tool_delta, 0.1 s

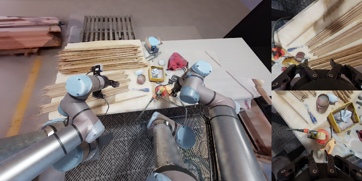R 317 615 243, 1 100 0, 51 -1 86, 44. L -134 554 299, 19 82 53, -94 -1 35, 87. Camera 751, 6 92 38, 100 -6 0

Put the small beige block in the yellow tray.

R437507532500500519499 L500500500500500500501
